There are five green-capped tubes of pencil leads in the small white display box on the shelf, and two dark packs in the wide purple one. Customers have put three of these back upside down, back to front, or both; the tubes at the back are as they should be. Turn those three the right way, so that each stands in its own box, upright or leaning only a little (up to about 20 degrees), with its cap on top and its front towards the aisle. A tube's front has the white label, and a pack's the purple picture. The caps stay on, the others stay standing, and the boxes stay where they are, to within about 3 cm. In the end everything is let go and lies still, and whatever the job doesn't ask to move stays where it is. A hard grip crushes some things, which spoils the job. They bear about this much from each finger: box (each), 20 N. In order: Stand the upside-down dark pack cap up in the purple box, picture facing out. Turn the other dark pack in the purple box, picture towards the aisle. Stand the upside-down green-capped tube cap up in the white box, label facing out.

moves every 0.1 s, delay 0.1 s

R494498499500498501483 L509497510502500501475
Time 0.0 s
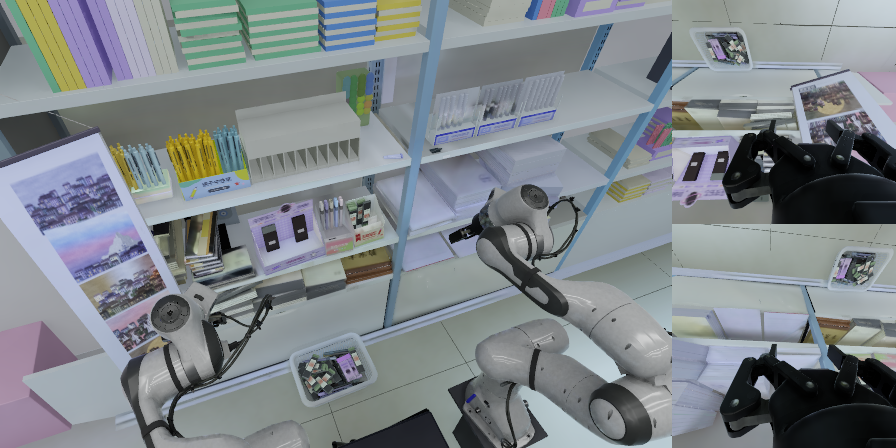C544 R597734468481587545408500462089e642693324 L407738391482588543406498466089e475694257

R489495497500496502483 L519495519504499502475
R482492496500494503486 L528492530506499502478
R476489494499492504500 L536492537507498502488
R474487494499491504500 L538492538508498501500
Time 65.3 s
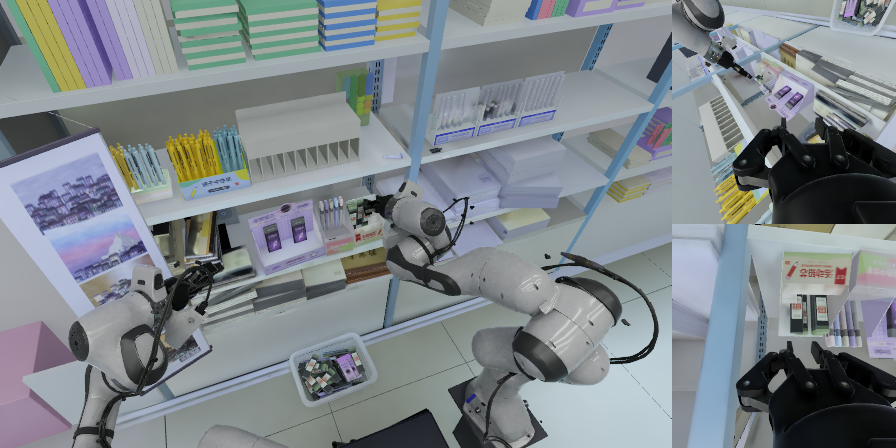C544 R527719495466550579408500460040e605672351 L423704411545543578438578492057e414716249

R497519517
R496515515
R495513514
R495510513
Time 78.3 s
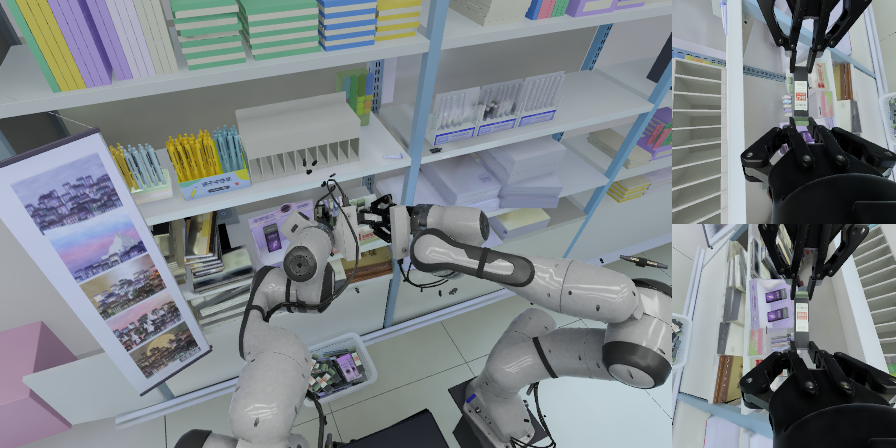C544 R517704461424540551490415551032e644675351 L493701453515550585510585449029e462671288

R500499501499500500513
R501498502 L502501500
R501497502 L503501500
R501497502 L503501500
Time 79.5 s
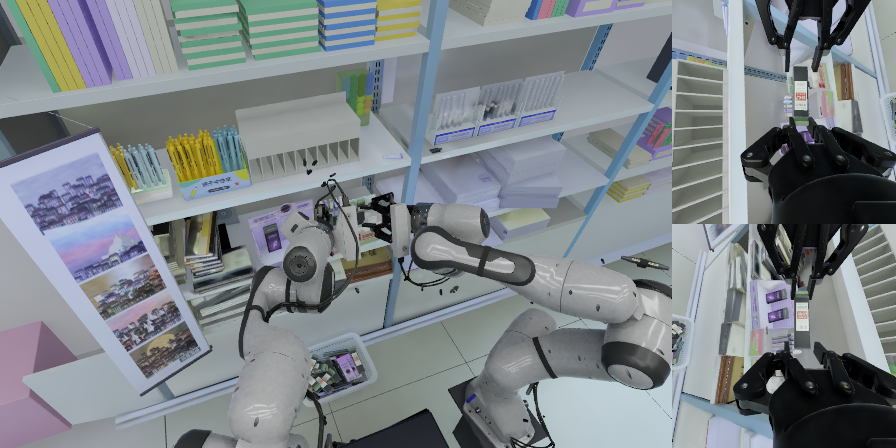C544 R517703461423540550490416553049e644676349 L494701453515549586510585449029e462671288

R548489487512496491500 L504503502505504509490
R543496489512496491500 L504503503505504509490
R543504496514494488500 L505504505509505514490
R541508503517492485500 L505505506511507518490
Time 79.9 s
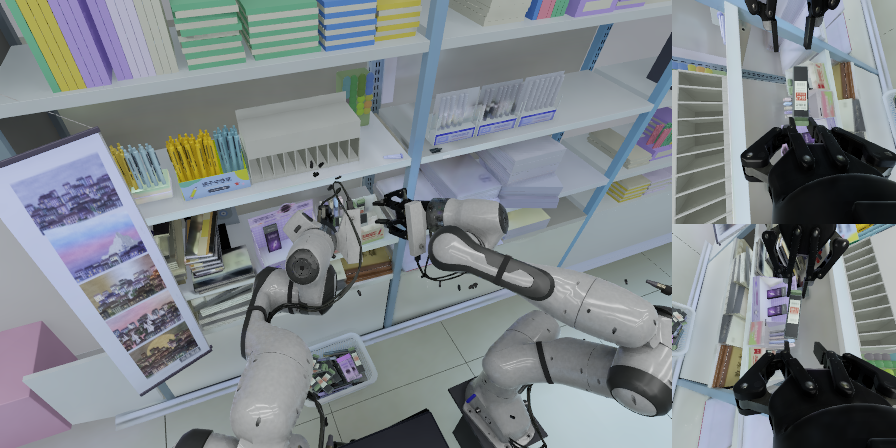C544 R527698459424541551484413546049e647683340 L496701453516548586504587451029e463671288

R541511510520490483500 L506506508513507523490
R542511513521489482500 L506507509514507525490
R541511514522489481500 L507506511513506527490
R540511513522488481500 L508505512513506527490
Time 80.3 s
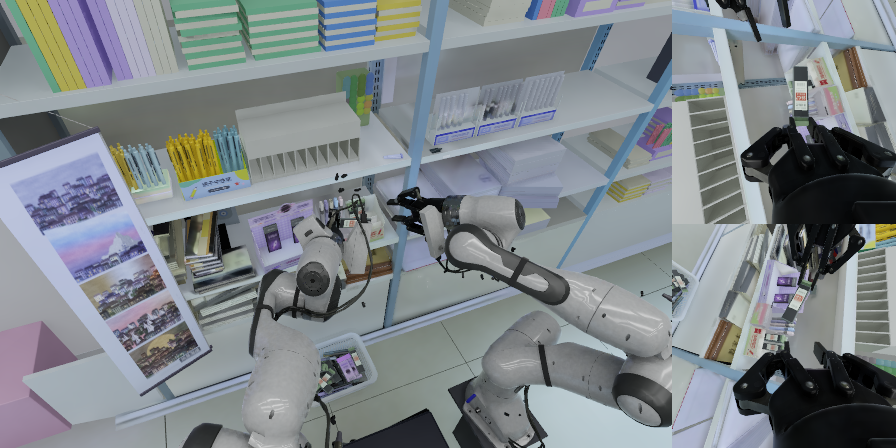C544 R538698462426543552467410528049e651687336 L499703454513541590483591461029e467671289

R540511512522488481500 L510504513511505528490
R539510512522488480500 L511503513510505528490
R539510511522487480500 L513502515508503529490
R539510511521487480500 L514498516507502530490
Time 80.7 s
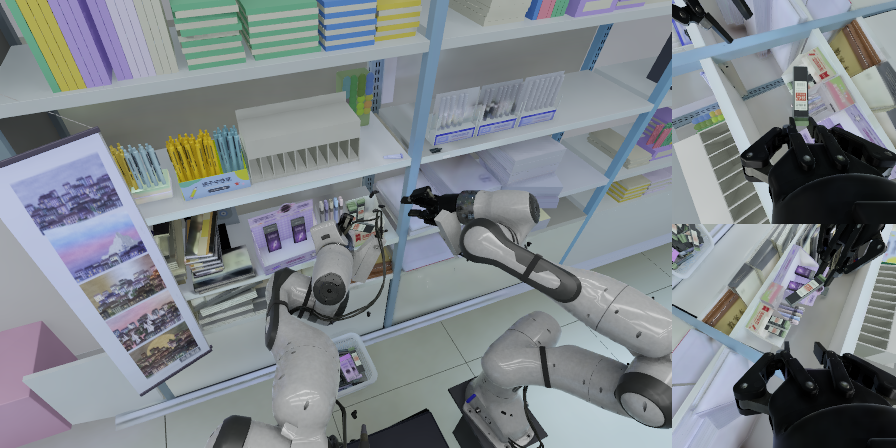C544 R549700467429546553449414506049e654690335 L504706457509535593458586471029e477673292

R538510512521486480500 L517496518505501530490
R538510512521486480500 L518495519504500531490
R537509512521486480500 L519495521500499531490
R536509512521486480500 L520495524497498531490
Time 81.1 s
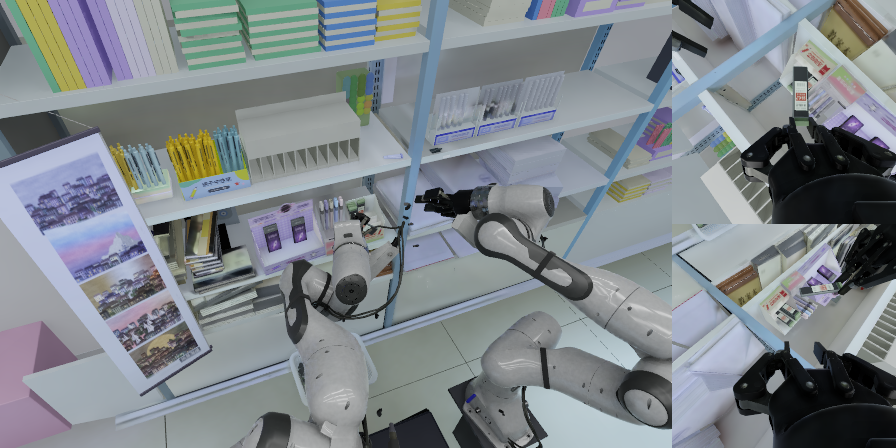C544 R561701471432549554434426484049e657692334 L510707461502533594435572477029e489677295

R536508512521485480500 L522493526494497530490
R535507513520485480500 L523492529493496529490
R535505513520484480500 L524491531491496527490
R535504514520484480500 L525491533489496526490
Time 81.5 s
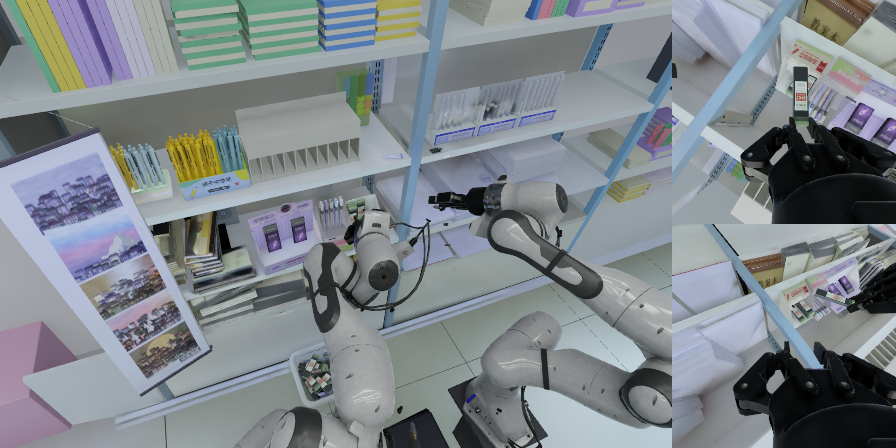C544 R572703475435552555425445464049e660694334 L518708467491538592418549472029e498681299

R533503514519484481500 L526491534487496526490
R530503513518485481500 L527490535486497525490
R519502509513488487500 L526490539485498523490
R508502505509492491500 L523489544484498522490
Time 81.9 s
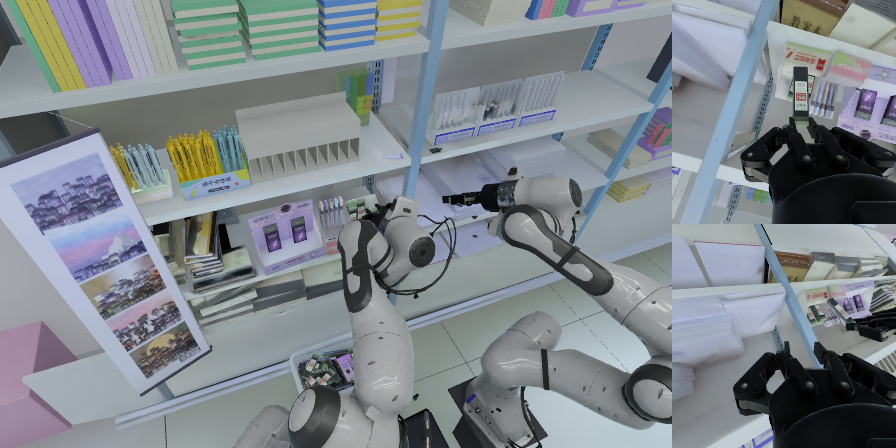C544 R583704479438554556422465447049e662696334 L527709474476545586410522463029e503684309

R499501501505494495500 L513487536489499515490
R496501500504495496500 L502486536493500509490
R495501500503496497500 L494487532496500505490
R495501500503496498500 L491491530496500504490
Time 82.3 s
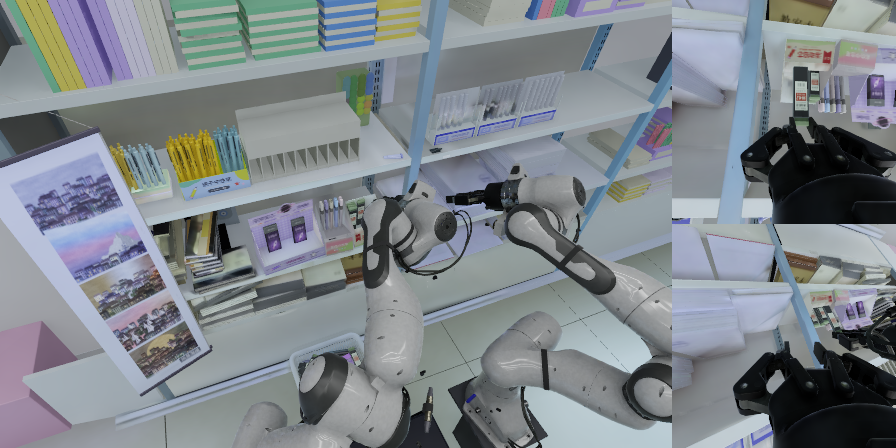C544 R586704480438555556423471444049e663696335 L532709484467549581408503460029e506687323

R495500500502497499500 L492493525497500502490
R496500500 L492494522
R497500501 L493495518
L494495515
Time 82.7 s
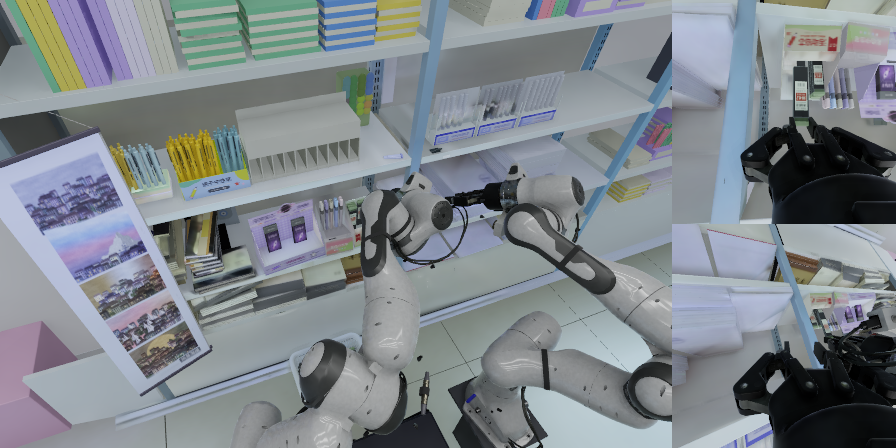C544 R585704480438555556424473441049e663696335 L530709491466550579408500460029e506688330

L494496513
L494496513
L494496513
L494496514
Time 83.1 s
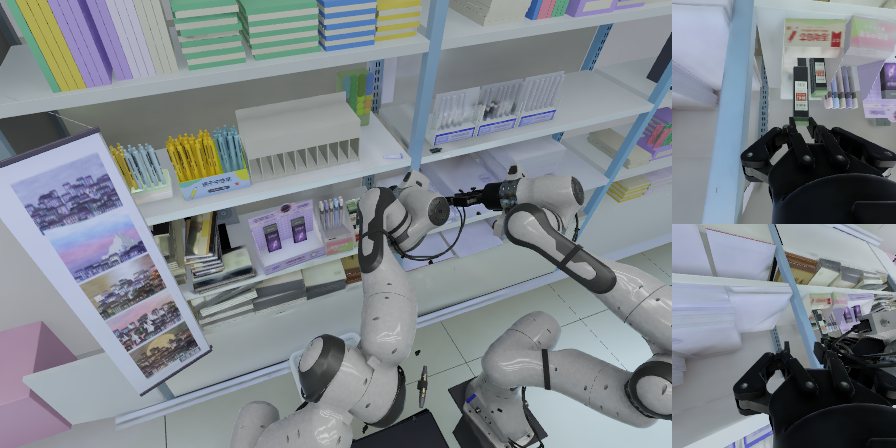C544 R584705480437555555424473441049e664696336 L529710494466551579408500461029e505689333

L495495512
L496495510
L497494508
L498494506
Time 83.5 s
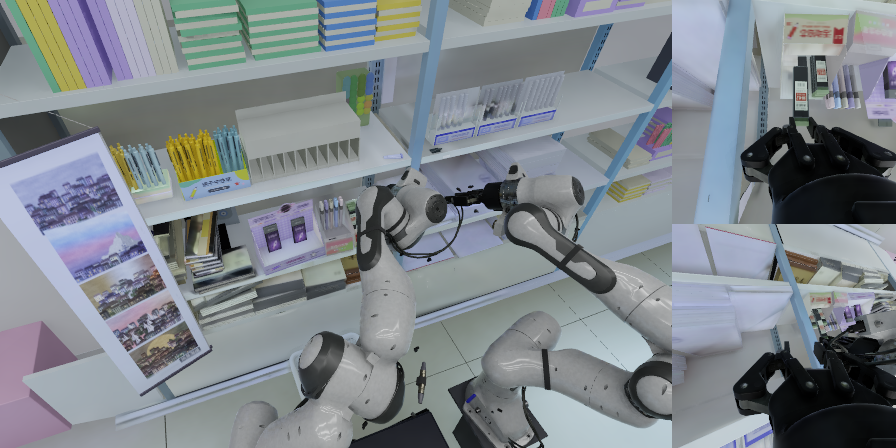C544 R584704480437555555424473441049e664696336 L528710496466551579408499460029e505689335

L498494506
L498494506
L497495505
L498496504
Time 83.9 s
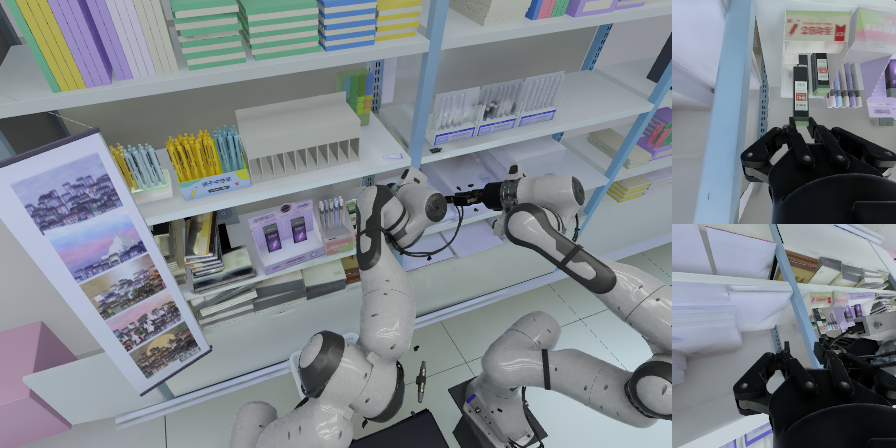C544 R584704480437554556424473441049e664696336 L528709496466551579408500461029e505689335

L499498501
hold
hold
hold
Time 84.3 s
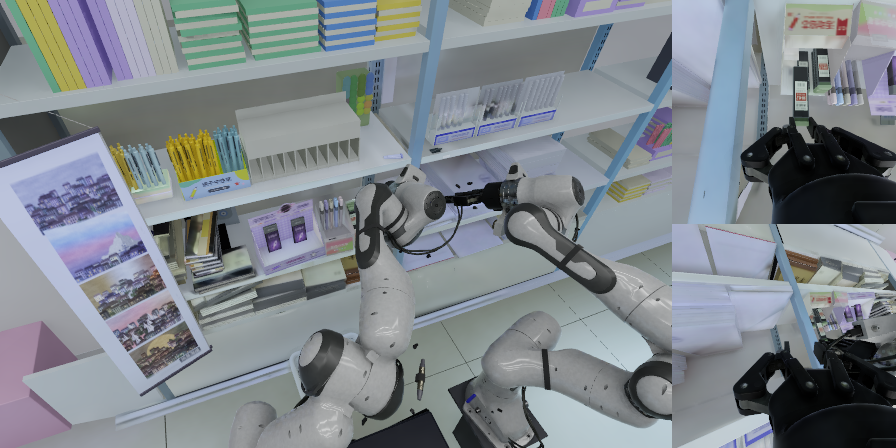C544 R584704480437554556424473441049e664696336 L528708497466551579408500461029e505689336

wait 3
L499510499
L499520498501501498490
L499529498
L499534498502501497490
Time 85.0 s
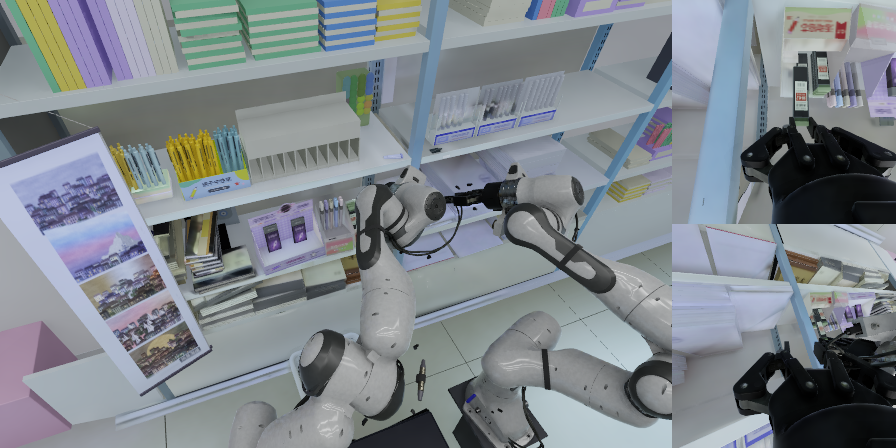C544 R584704480437555556424473441049e664696336 L527711497466551579408499460029e506690336

L499534499502501497490
L500531499503500497490
L500524499503500497490
L501520499503500497490
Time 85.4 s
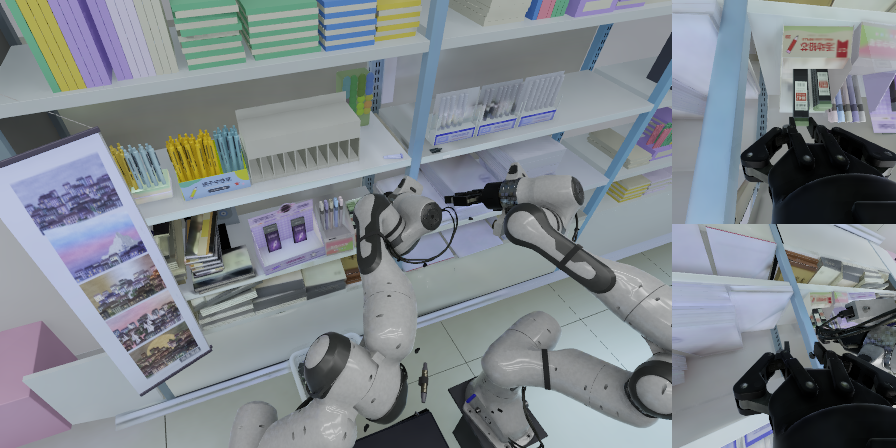C544 R584704480437555556424473441049e664696336 L527720497466552578408499461029e508691335

L501516499503501497490
L501514499503501497490
L501513499503501497490
L501512498502500497490
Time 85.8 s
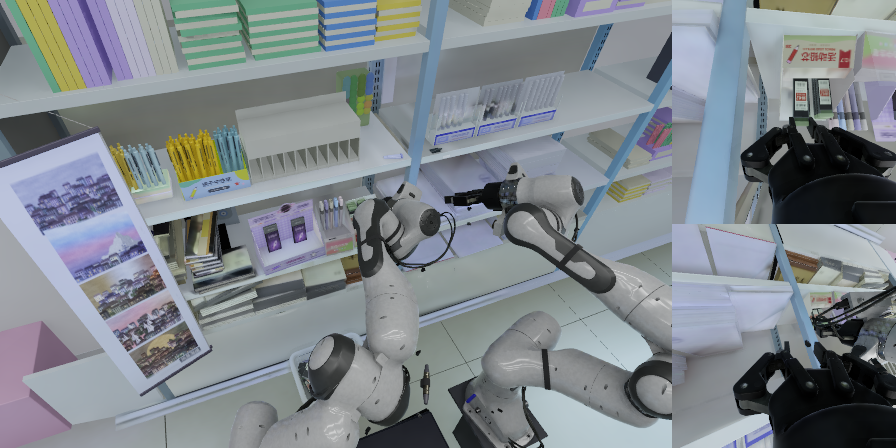C544 R584704480437555556424473441049e664696336 L527724497466551579408499461029e509693335

L502512498502500497490
L502513498502500497490
L502511498503501497490
L502508499503501497490
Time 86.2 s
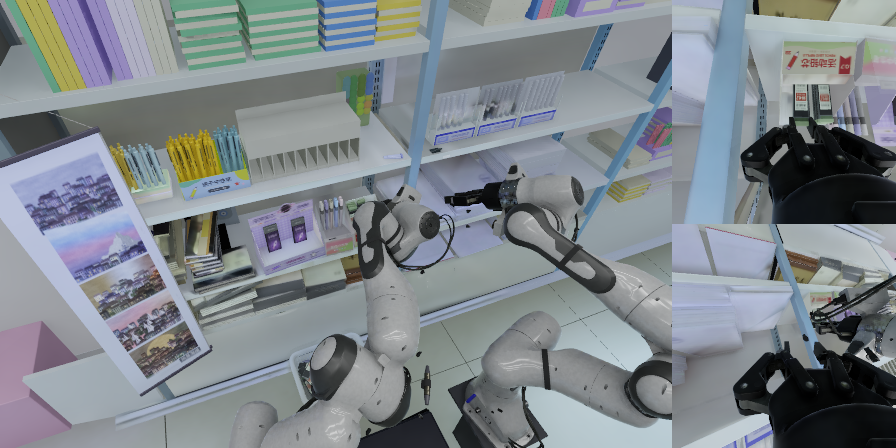C544 R584704480437555556424473441049e664696336 L527727497466552578408499460029e510693335

L501505498503501497490
L501503498503501497490
L501503498502500497490
L501503498502500497490
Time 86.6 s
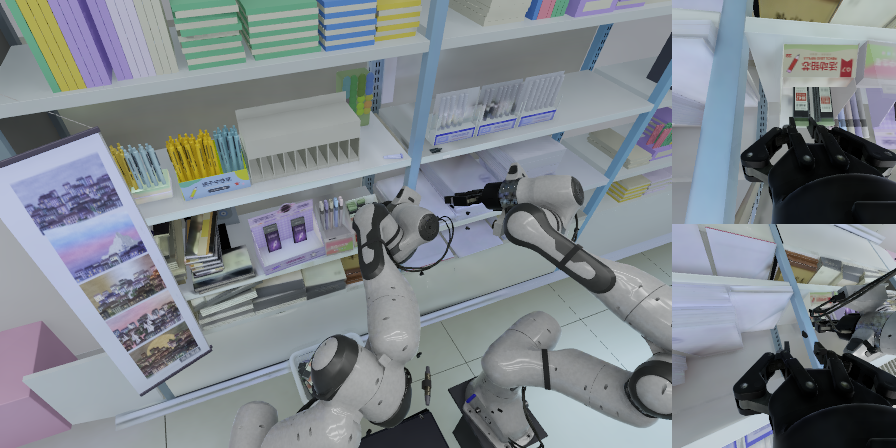C544 R584704480437555556424473441049e664696336 L527728498466551579408499461029e510694335

L501502498
L500501498
L499501498
L499501498
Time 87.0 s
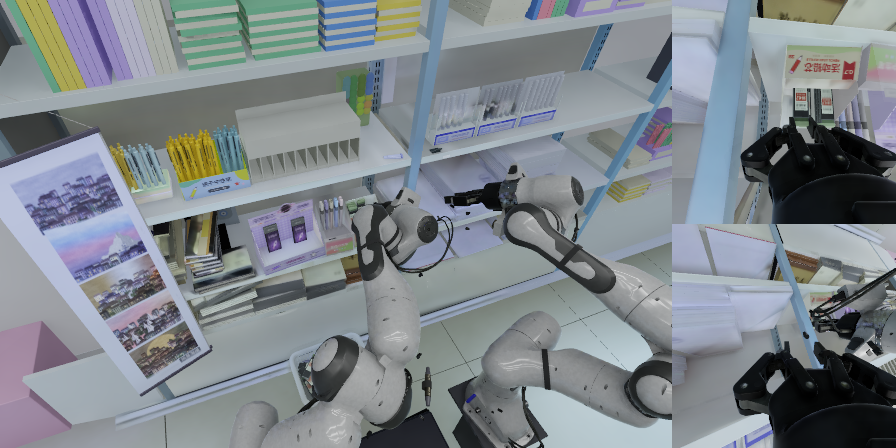C544 R584704480437555556424473441049e664696336 L527728497467551580408502461029e510694334

hold
hold
hold
L500501500500500501520
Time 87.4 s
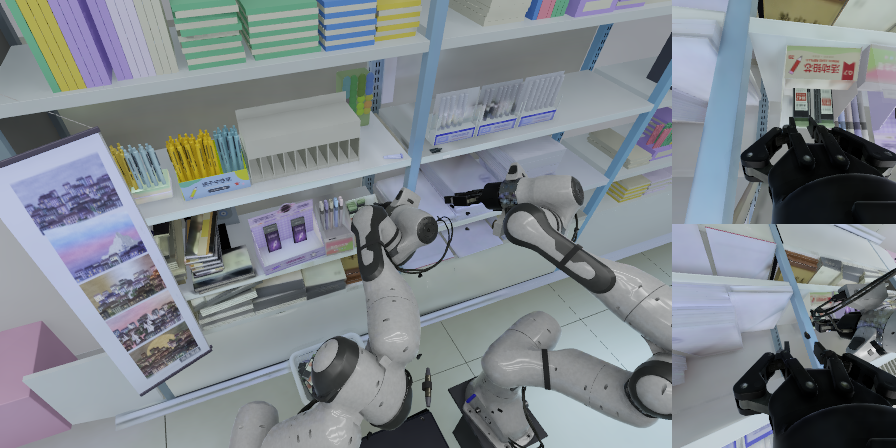C544 R584704480437555556424473441049e664696336 L527728497468551580408503461029e510694334

L500501500500500501520
L500501500500500501520
L500500500500500501513
L500498501
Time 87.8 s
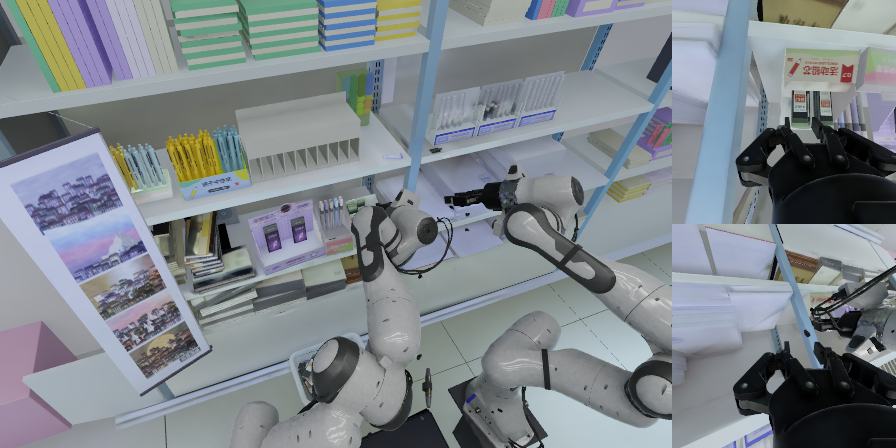C544 R584704480437555556424473441049e664696336 L527729497467551580408502461047e510694334

L500497502
L500497502
L500497502
L500497502
L500497502
L500497502
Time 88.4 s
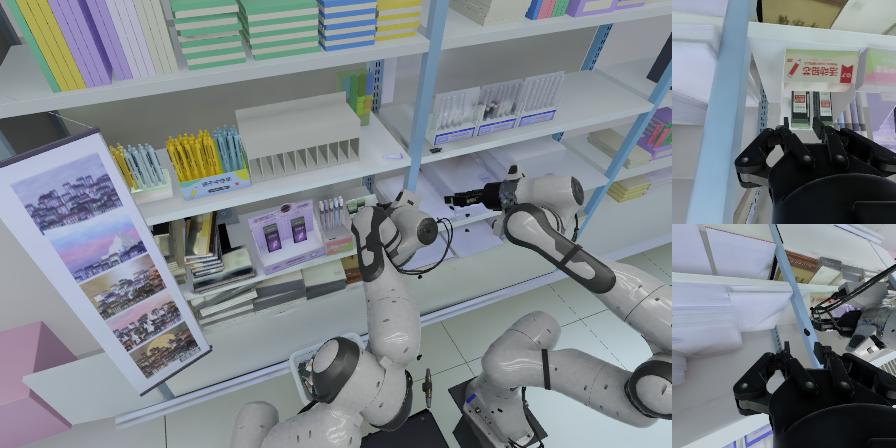C544 R584704480437555556424473441049e664696336 L527729497467551580408502461049e510694334

L500497502
L500487500
L501478498
L506475484
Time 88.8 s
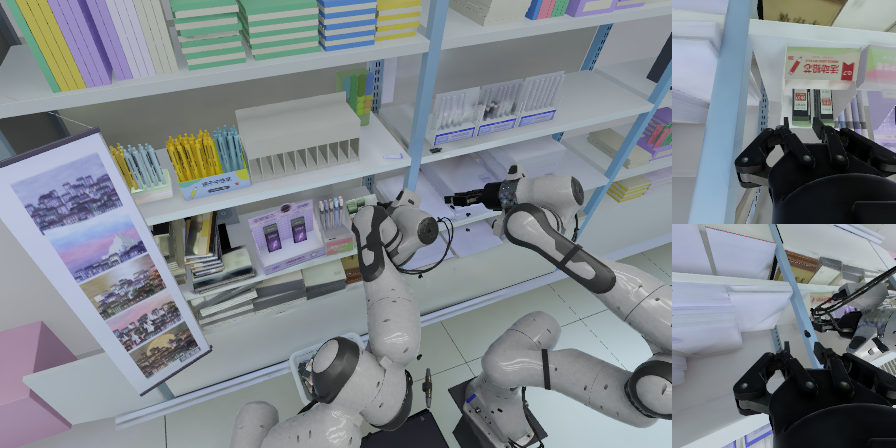C544 R584704480437555556424473441049e664696336 L528727497467550580408502461049e510694333

L511477470
L513485464
L515492456497500499500
L513498452496500499500
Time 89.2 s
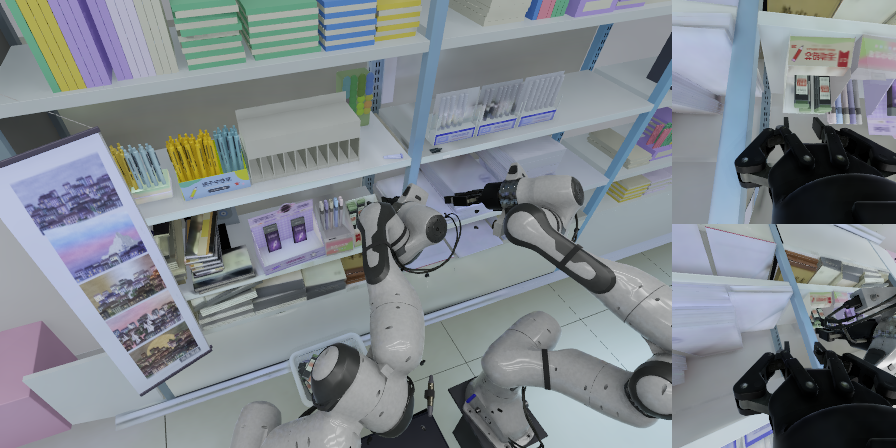C544 R584704480437554556424473441049e664696336 L531719492467548582408502461049e510692329

L510501454496499499500
L509502454496499499500
L508503457497499498500
L506504461497499498500
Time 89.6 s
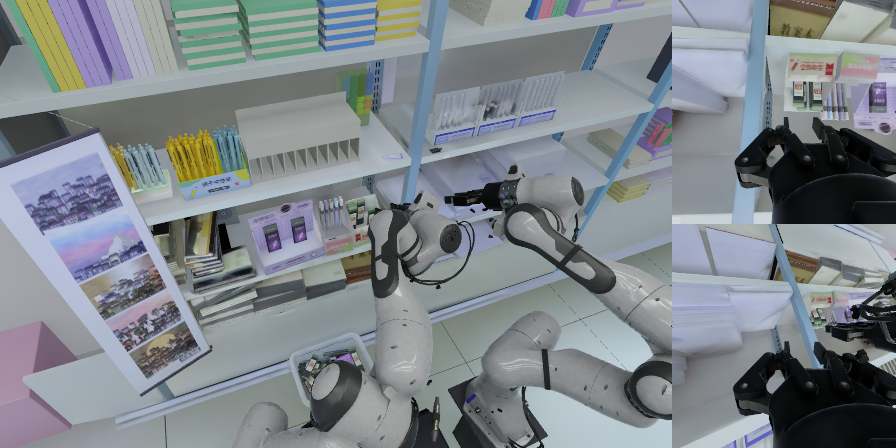C544 R584704480437555556424473441049e664696336 L537716480467548581408502462049e510690319

L504505466497499498500
L501506475497499499500
L499506479497499499500
L498506482497499499500
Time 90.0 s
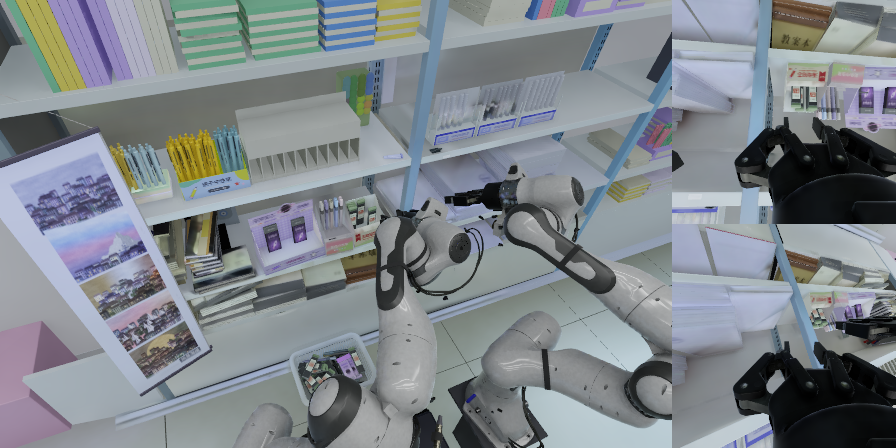C544 R584704480437555556424473441049e664696336 L540715472468548581408502462049e510689312

L499505483
L500505483
L500505483
L500506483
